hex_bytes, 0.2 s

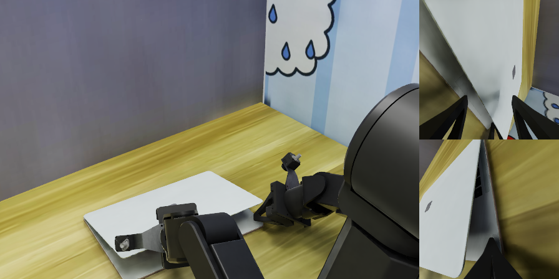R 98 717 875, -69 63 36, 72 61 32, 0. L -61 674 768, -14 64 75, -13 -76 63, 54. Camera 736, 0 52 85, 100 0 0

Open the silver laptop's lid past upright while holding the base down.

800800800800800800FFF80F82E827800800800741
